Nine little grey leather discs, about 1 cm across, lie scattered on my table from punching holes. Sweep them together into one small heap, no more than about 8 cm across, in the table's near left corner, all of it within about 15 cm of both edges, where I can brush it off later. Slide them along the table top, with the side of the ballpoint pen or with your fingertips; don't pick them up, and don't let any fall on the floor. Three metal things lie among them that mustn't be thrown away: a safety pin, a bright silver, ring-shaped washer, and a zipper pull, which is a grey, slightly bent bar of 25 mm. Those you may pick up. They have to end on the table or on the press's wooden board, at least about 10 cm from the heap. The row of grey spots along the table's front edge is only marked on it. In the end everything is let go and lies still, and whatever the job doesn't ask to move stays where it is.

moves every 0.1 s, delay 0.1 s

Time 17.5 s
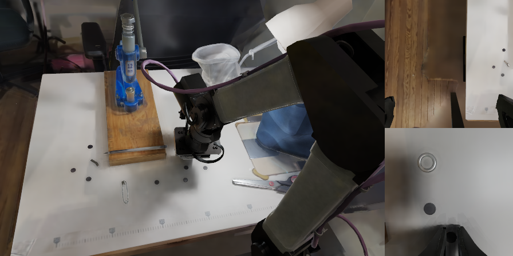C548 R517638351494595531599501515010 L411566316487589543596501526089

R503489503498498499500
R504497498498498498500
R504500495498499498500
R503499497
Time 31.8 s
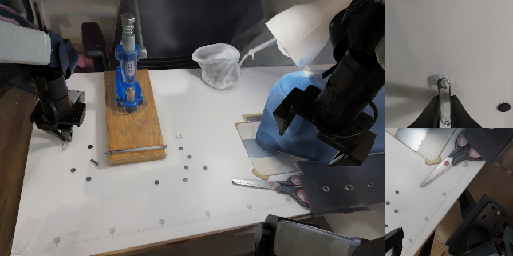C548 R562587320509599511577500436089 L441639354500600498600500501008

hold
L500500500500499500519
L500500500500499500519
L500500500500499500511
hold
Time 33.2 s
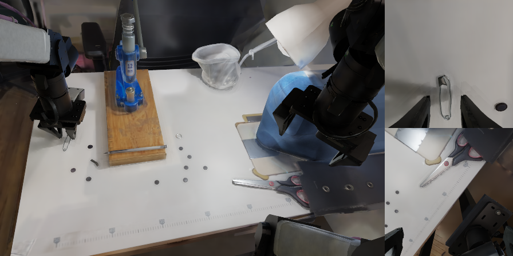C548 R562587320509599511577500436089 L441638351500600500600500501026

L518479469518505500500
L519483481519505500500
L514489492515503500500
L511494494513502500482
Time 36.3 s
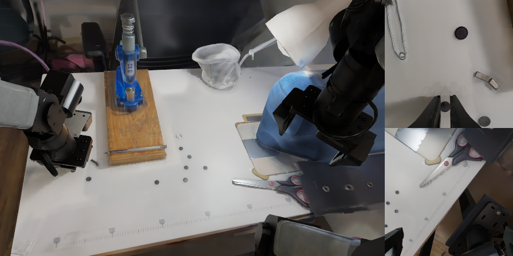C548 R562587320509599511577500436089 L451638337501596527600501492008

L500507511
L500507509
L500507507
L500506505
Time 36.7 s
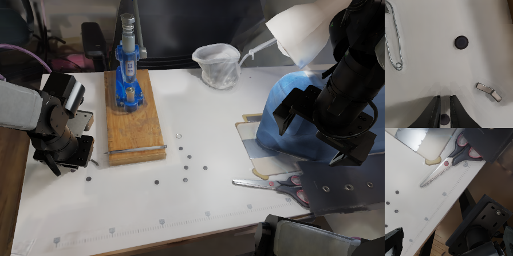C548 R562587320509599511577500436089 L451639339501596530600501492008

L500505504
L499505503
L499505500
L498505497
L499505491
L499505486
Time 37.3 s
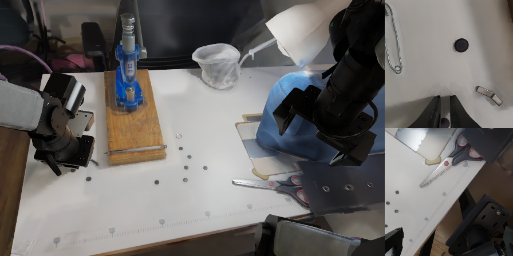C548 R562587320509599511577500436089 L451639339501595531600501492008

L498506478
L497507472497500500500
L496507468496500500500
L496508467495500500500
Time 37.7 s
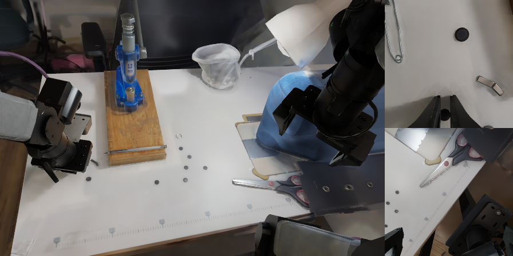C548 R562587320509599511577500436089 L450639335502594533600501492008

L497509465495500500500
L497509464494500500500
L497509464494500500500
L498510463493500500500
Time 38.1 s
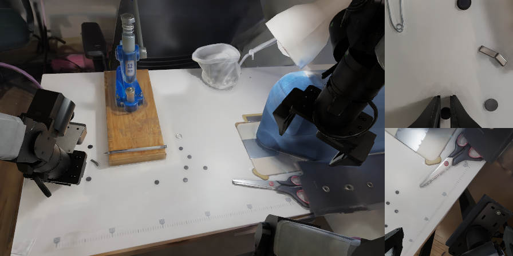C548 R562587320509599511577500436089 L450639329502594535600501493008

L498510462493500501500
L498510461493500501500
L498510460492500501500
L497509460492500500500
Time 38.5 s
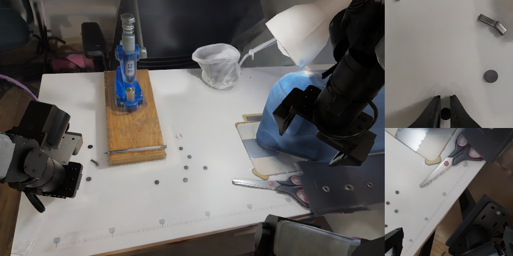C548 R562587320509599511577500436089 L449639322502593536600501492008

L497510459492500500500
L497509459492500501500
L498509459492500501500
L497510459492500501500
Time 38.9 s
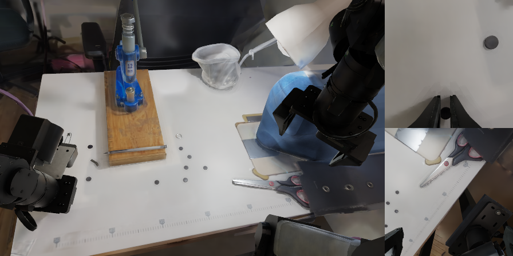C548 R562587320509599511577500436089 L449639314502593536600501492008

L496509460492499501500
L496509460492499501500
L496509463491499501500
L496510466492499501500
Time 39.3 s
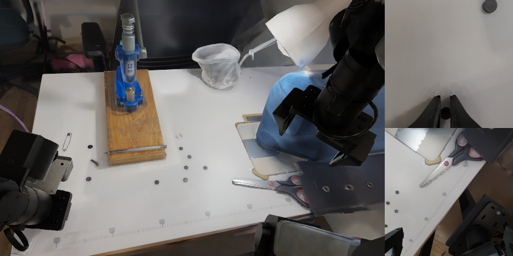C548 R562587320509599511577500436089 L449639307502593536600500492008

L496510473492499501500
L497510478492500501500
L497503481492500501500
L498497482492500501500
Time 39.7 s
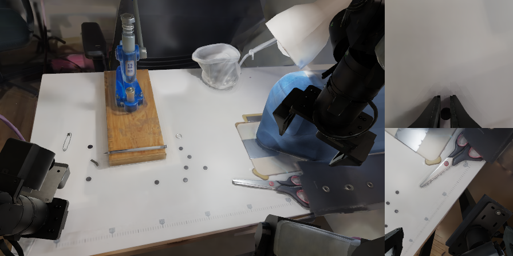C548 R562587320509599511577500436089 L449639304502593536600500493008

L498489488492500501506
L499482499494500501506
L502479519496502500500
L505481533498505500500
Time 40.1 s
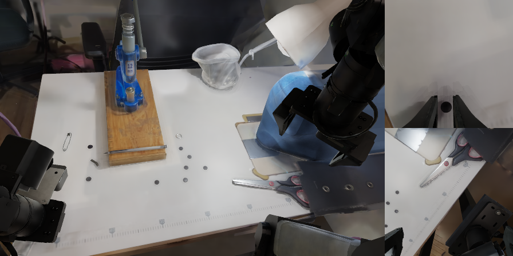C548 R562587320509599511577500436089 L448635304501595531600501493013

L504489525497505500500
L504494527498506500500
L506493533500507499500
L507494541500507499500
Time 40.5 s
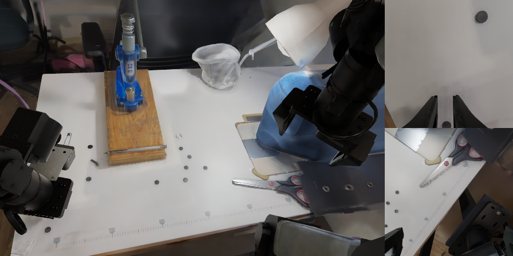C548 R562587320509599511577500436089 L449634312501596528599502489013

L508493548501508499500
L508493550502508498500
L508494547502508498500
L508495547502508498495
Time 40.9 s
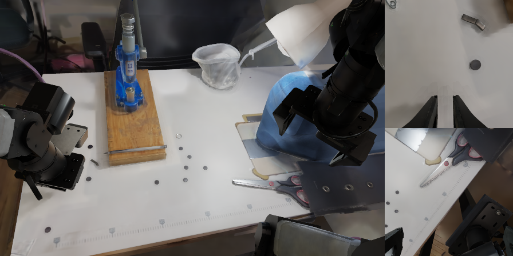C548 R562587320509599511577500436089 L452632328503596528598502483012

L508497544501508499495
L507498542500507499500
L505499530500506499500
L503500523499505499500
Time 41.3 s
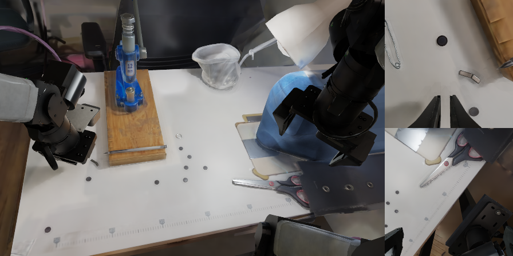C548 R562587320509599511577500436089 L454632340504596529598502478008

L502501518499505499500
L503502518498505499500
L502502516498504499500
L502502513498504499500
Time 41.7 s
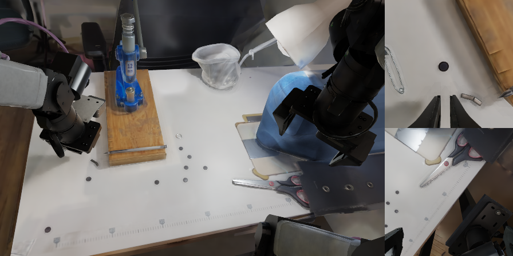C548 R562587320509599511577500436089 L455632346505595529597503475008

L501502511498503498500
L501502509498503498500
L501502510498503499500
L502503510498503499500
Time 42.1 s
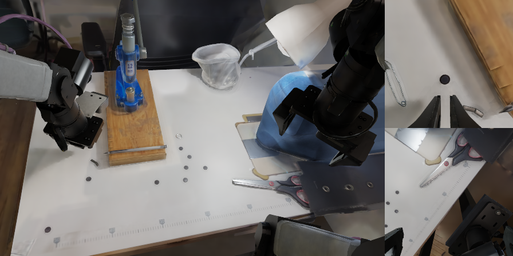C548 R562587320509599511577500436089 L455633349506596529596502474008

L502503508498503499500
L501502504498503499500
L501502502498503499500
L501501501499502498500
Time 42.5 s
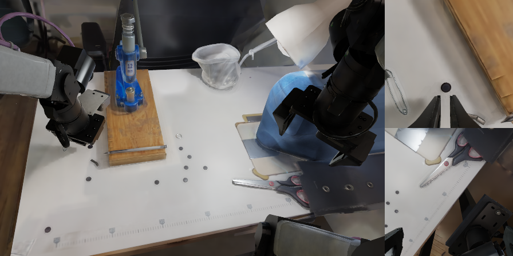C548 R562587320509599511577500436089 L455633350506596529596502473008

L501501502
L501501502
L500501502
hold
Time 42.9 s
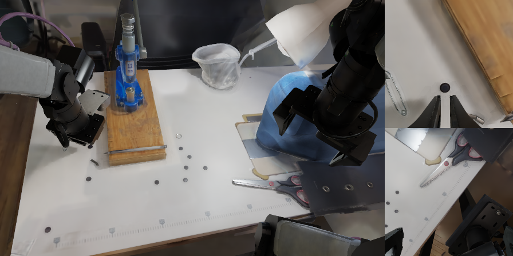C548 R562587320509599511577500436089 L456633351507596528596501472008

hold
hold
hold
hold
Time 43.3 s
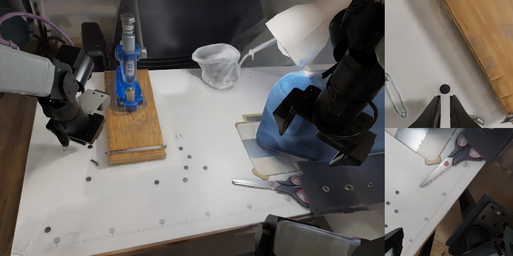C548 R562587320509599511577500436089 L456633351508596528596500471008

hold
L502504510500498501500
L504508519500496501500
L504513521500497501500
L503516515500497501500
L501514508
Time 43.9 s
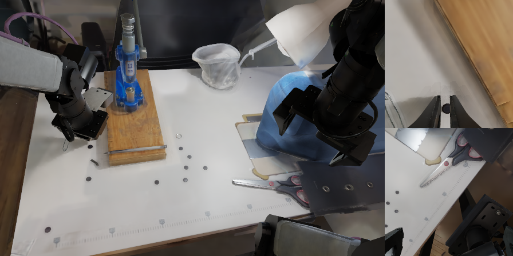C548 R562587320509599511577500436089 L456638356508596526596500472007

L501511505
L501506505502498500500
L501505505503498500500
L501505503
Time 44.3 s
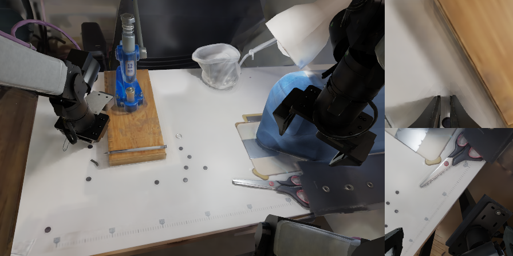C548 R562587320509599511577500436089 L457639357508596527596500472007

L501505501
L501505499
L500505498
L499505495
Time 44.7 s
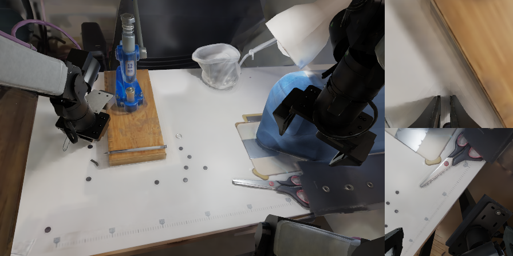C548 R562587320509599511577500436089 L457639358508596528596500472007

L499505492
L497505486
L496506480
L494507473498498501500
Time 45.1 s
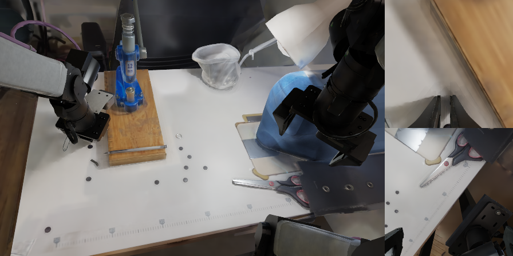C548 R562587320509599511577500436089 L457639358509595531596500473007

L494507467496497501500
L493508462495495501500
L493508460494494501500
L492509460494493501500
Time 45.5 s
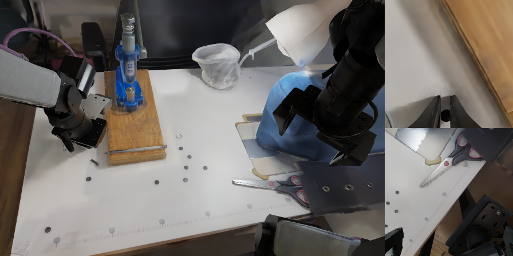C548 R562587320509599511577500436089 L456639353509594534597500475007

L492510459494493502500
L492510458493493502500
L492510457493494502500
L491510456492494502500
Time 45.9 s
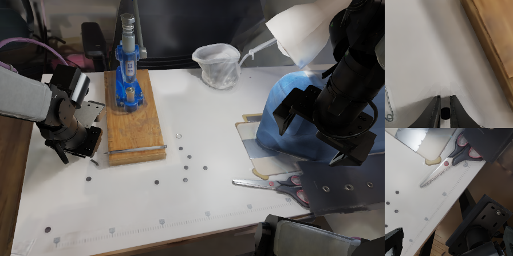C548 R562587320509599511577500436089 L454639346507593535598500480007

L491510455492495502500
L492510455492495502500
L492510455492496502500
L493510455492496502500
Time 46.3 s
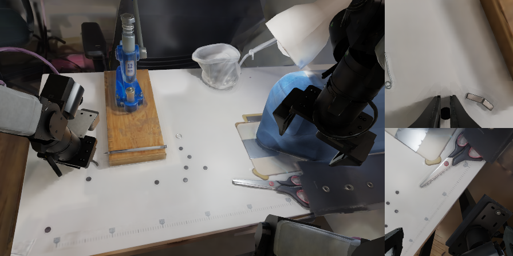C548 R562587320509599511577500436089 L453639339507593535599500483007

L492510454492496502500
L493510454492496502500
L493510454492497502500
L494510455492497502500
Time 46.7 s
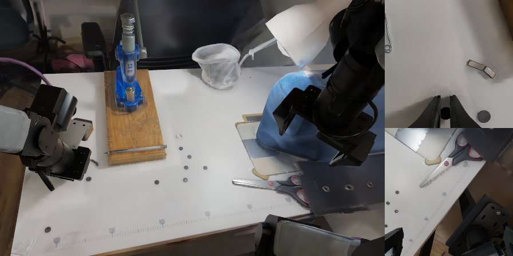C548 R562587320509599511577500436089 L451639331506593535599499486007

L494510455492497503500
L494510454492497503500
L494510454492497502500
L494509454492498502500
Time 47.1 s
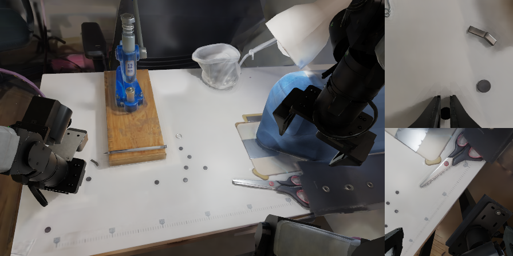C548 R562587320509599511577500436089 L451639323505593536599500488007

L494510455492498502500
L494510455492498502500
L494510455493498502500
L494510455493498502500
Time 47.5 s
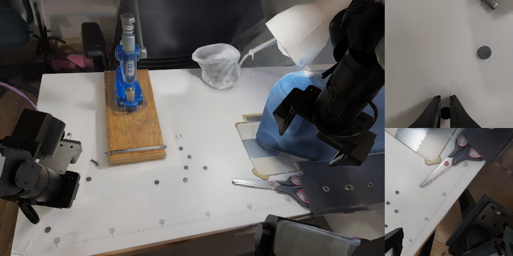C548 R562587320509599511577500436089 L450639317505593536599499488007

L495510455492498502500
L495510459492498502500
L495510462492498502500
L495510468493498502500
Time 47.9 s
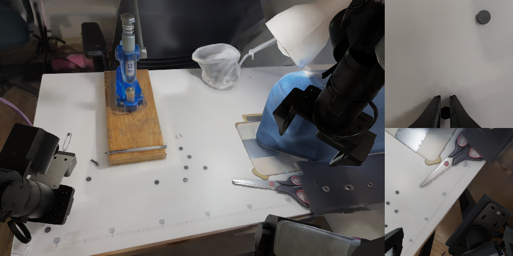C548 R562587320509599511577500436089 L450639310505593535599499489007

L495509474493499503500
L495503478493499503500
L496497480493499502500
L496489487494499502506
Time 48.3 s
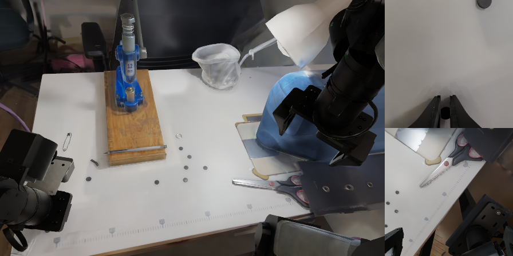C548 R562587320509599511577500436089 L449639306504594533599499489007

L498482498495499502506
L505478516499508501500
L511478527500516501500
L516487531499522501500
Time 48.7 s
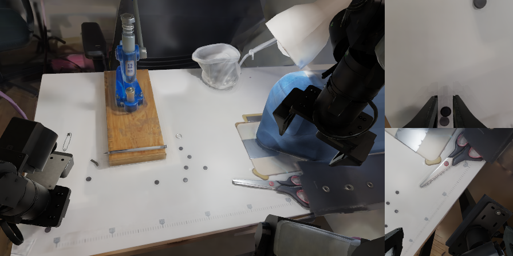C548 R562587320509599511577500436089 L450634310504595530599500485013

L518493531499523501500
L518495528500521500500
L514495520502516500500
L513495519502514500496
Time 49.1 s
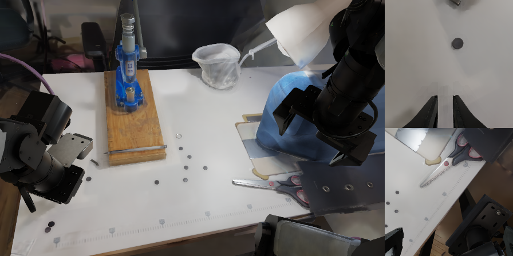C548 R562587320509599511577500436089 L454633319508596525595500468013

L513497517502513499500
L512498517502512499500
L511498514502511499500
L510497513503509499500
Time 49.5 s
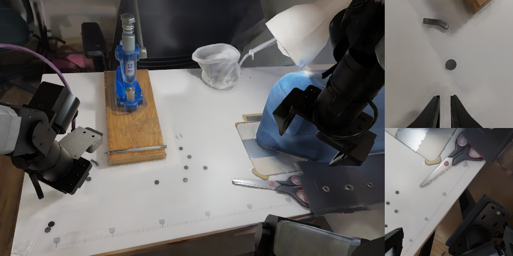C548 R562587320509599511577500436089 L456634323511597524591500458009

L510496513503508499500
L510496512503508499500
L510496511503508499500
L509497511502507499500
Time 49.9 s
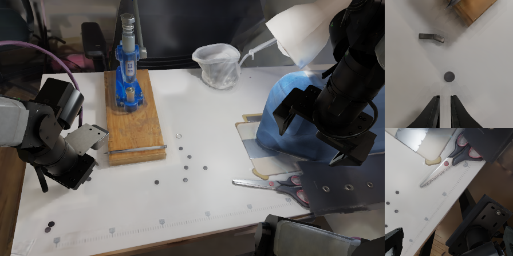C548 R562587320509599511577500436089 L458634326512596524588500453009

L508497508502506499500
L507496506502504499500
L506496503502503499500
L505496503502503499500
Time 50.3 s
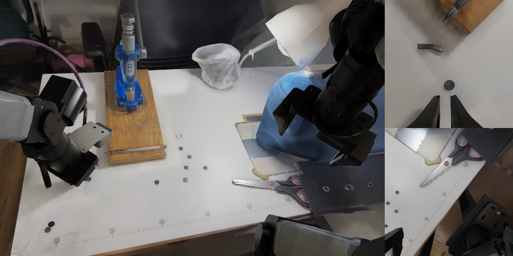C548 R562587320509599511577500436089 L459634327513596523587500451009

L505496503502503499500
L505495503502503499500
L504496503
L503496502
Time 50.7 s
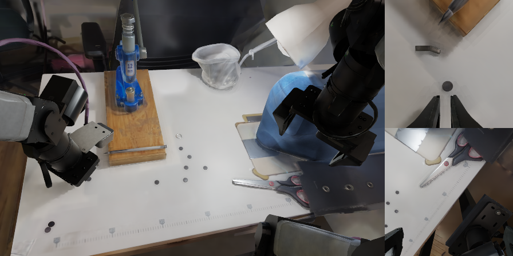C548 R562587320509599511577500436089 L459634328514596523586500449009

L501497502
L501498501
L500498501
L500498501
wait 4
L504502508
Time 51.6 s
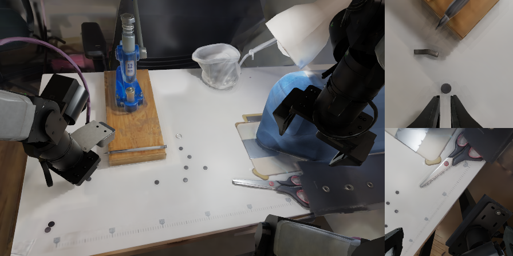C548 R562587320509599511577500436089 L460633328514596524586500448009

L509507515500501500500
L510514516
L508522512
L503523503
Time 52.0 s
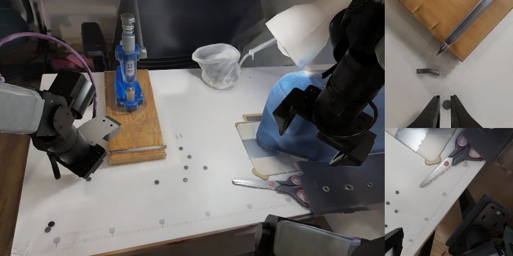C548 R562587320509599511577500436089 L463635333515595526584501446009

L500520500
L499516499
L499516497
L498516494497499501500
